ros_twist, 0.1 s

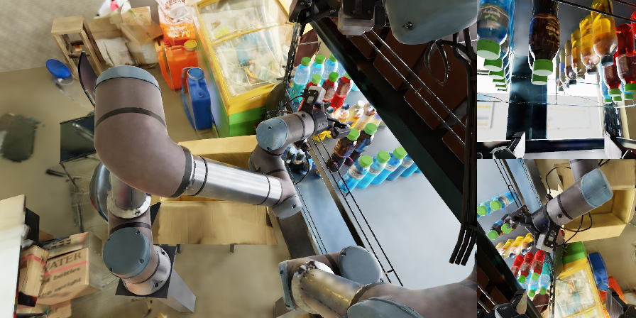R 334 -126 654, 50 -3 -86, 1 100 -2, 87. L 431 -279 344, 58 -77 -27, 80 60 3, 88. Camera -173 18 932, 57 1 -82, 6 -100 3

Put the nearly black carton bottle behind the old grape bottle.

right_twist: {linear: {x: 0.000, y: 0.000, z: 0.000}, angular: {x: 0.00, y: 0.00, z: 0.00}}
right_gripper: {position: 0.087}
left_twist: {linear: {x: -0.001, y: -0.004, z: -0.001}, angular: {x: 0.00, y: 0.00, z: 0.00}}
left_gripper: {position: 0.088}
